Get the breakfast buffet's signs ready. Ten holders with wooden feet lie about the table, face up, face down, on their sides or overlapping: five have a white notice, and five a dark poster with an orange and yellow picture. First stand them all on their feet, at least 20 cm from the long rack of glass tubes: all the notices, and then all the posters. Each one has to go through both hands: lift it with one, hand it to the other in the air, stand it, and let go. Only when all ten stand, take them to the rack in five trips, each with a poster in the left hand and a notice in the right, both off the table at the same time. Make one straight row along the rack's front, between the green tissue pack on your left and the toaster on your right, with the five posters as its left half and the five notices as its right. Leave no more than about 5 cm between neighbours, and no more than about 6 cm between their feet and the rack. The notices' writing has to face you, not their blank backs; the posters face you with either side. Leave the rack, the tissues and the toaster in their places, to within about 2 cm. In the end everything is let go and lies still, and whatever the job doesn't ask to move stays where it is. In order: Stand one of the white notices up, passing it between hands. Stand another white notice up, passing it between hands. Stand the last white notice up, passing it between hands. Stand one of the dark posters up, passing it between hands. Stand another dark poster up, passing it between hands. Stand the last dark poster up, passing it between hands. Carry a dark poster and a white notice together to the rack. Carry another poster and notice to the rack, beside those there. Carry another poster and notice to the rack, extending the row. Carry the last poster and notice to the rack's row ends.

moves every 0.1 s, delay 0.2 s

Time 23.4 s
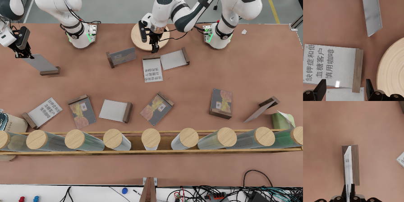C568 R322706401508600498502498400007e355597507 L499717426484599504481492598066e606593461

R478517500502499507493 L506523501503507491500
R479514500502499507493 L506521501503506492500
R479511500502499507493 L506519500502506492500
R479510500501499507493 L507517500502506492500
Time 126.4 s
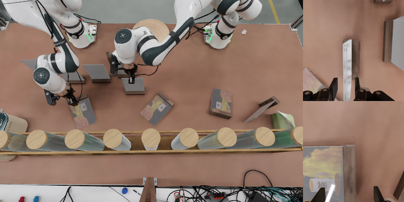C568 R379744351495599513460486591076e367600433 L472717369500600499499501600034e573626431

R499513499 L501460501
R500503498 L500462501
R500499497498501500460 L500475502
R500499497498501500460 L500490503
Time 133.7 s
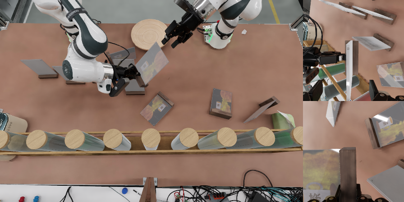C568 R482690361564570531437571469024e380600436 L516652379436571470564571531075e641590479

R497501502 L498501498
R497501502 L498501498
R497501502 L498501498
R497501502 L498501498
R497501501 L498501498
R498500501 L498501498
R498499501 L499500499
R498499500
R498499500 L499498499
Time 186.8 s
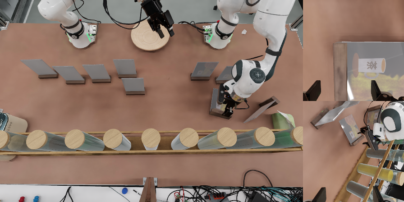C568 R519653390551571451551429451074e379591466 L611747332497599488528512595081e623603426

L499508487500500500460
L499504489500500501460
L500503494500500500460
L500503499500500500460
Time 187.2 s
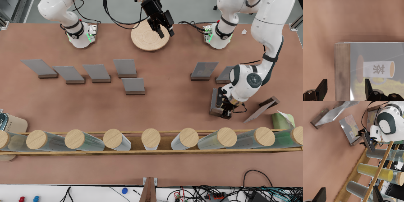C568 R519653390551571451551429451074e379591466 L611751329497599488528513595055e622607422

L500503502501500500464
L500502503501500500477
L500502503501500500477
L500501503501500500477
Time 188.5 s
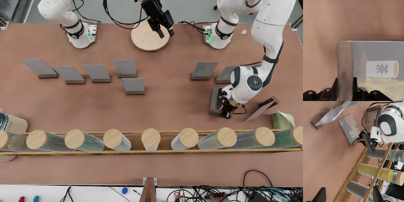C568 R519653390551571451551429451074e379591466 L611751328496600491527510596024e622607421

L494448501504491502490
L490444501506489502490
L488443503508487502490
R500500499 L488450503507487502490
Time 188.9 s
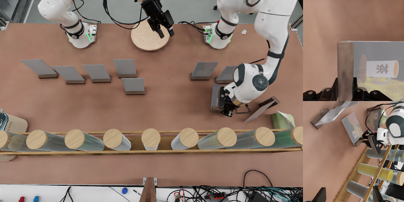C568 R519653390551571451551429451074e379591466 L609742330495600498522503598024e623604425

L484449503508485502490
L482448505509484503490
L483454505508486502490
L480453506508485502490
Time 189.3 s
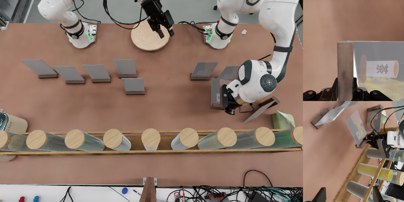C568 R519653390551571451551429451074e379591466 L605730333492599508510493599024e623601429

L477452507509484502490
L479457507508485501490
L476456508509485501490
L474457510509484501490
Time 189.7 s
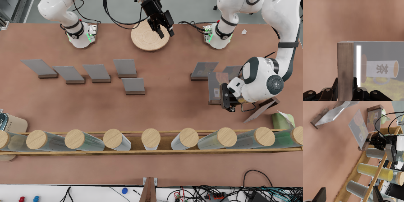C568 R519653390551571451551429451074e379591466 L599719336487597518498481598024e623600431

L476461509508485501490
L473462511509485501490
L471462513510484501490
L473466512509485501490
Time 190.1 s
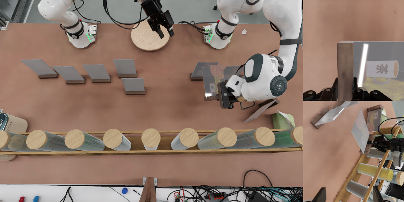C568 R519653390551571451551429451074e379591466 L591710340481594527487470594024e622600431

L470467512509485500490
R501500500 L468469513510484500490
L471472513509485500490
R501501499 L468474514510485500490
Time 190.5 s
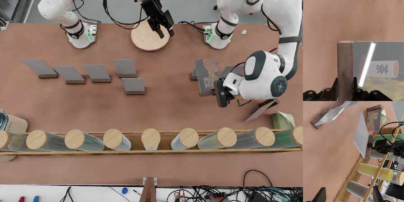C568 R519653390551571451551429451074e379591466 L582703345475590536477459588024e621600432

L466475515510484500490
L469478513509485500490
L467480514510484500490
L465481516511484500490
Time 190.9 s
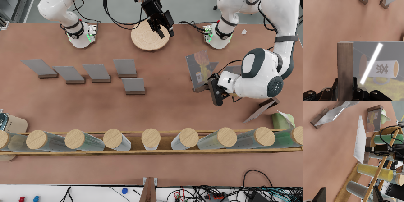C568 R519653390551571451551429451074e379591466 L571697351467584542467448579024e620600432

L469482515510485500490
L470485515509486499490
L474488513509487499490
L477490513508487499490
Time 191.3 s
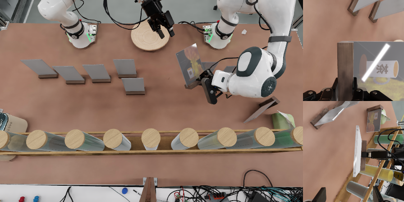C568 R519653390551571451551429451074e379591466 L560693356459578547460438568024e619600432

L482492511507489499490
L488493508505491498490
L491494507504492498490
L492494505503492498490
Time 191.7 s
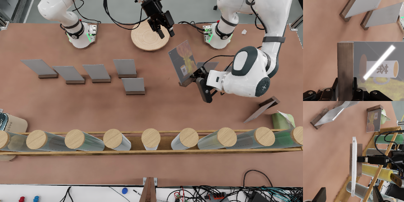C568 R519653390551571451551429451074e379591466 L552692360454573550456432559024e618600432

L492494505503492498490
L493494505502493497490
L493494505502493497490
L493494505502493497490
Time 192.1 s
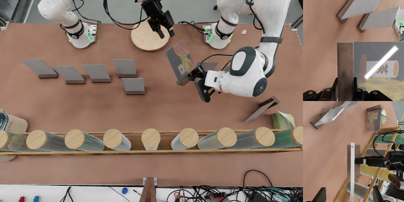C568 R519653390551571451551429451074e379591466 L549691362451571551454429554024e618600432

L494494504501493497490
L497495502501494497490
L499495501500494497490
L501495499499495497490
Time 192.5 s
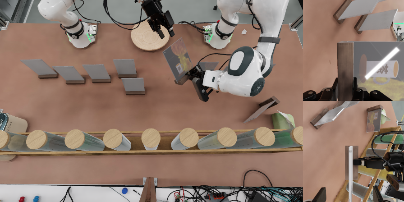C568 R519653390551571451551429451074e379591466 L547691363450569552453428551024e618600432

L501495499499495497490
L501495499499495497490
L501495499499495497490
L501495499498496498490
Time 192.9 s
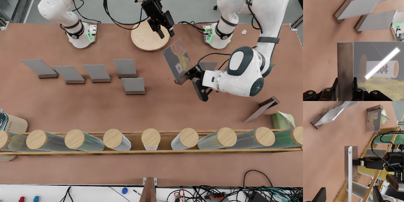C568 R519653390551571451551429451074e379591466 L546691363450569552453428550024e618600433

L502496500498497498490
L502497501
L502499501
L502501500
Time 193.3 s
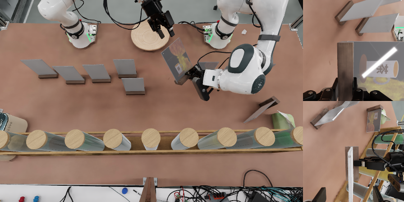C568 R519653390551571451551429451074e379591466 L546690363449571550449429549024e618599434

L501503499
L500503499
L499502498
L499501498
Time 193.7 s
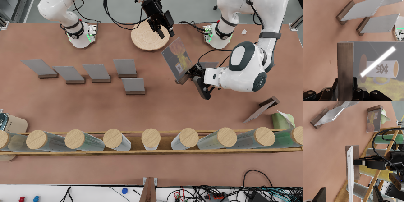C568 R519653390551571451551429451074e379591466 L547689364449571549448430549024e618598436

L499501498
L499501498
L499501498
L499501498
R505511491500500500493 L499501498
R511521483500500500493 L499501498
R517531475500500499485 L499500498
R522537470500499499492 L499500498
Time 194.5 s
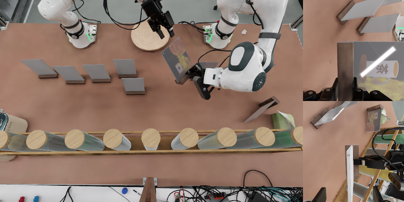C568 R519654389551571451551429451071e380591465 L547690364450571549448430549024e618598436

R520528477501500499460 L499499498
R516516485501501498460
R511504494501501498460
R507496499500501498460
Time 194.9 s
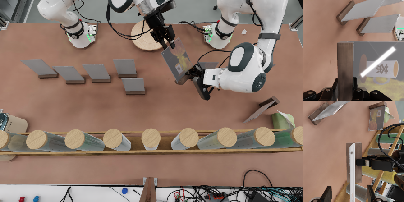C568 R522664382551571451552430452050e386593460 L546690363449571549449430549024e618598435

R504494501500501499475
R503495501500501499481
R502498502501502499493
R502498502501502499493 L501500502
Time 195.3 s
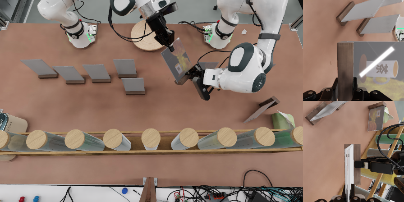C568 R524664380552570451552429453007e388594459 L546690363449571549449430550024e618598435

R502498502501501499493 L501500502
R502498502
R501498501
R501499501
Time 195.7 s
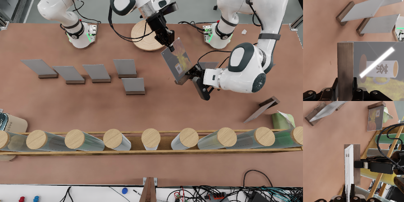C568 R524664381552570451551429452007e388594459 L546690363449571549449430550024e618598435

hold
L501500500500500500524
L501500500500500500525
R499503497502502501493 L508493495500500500525
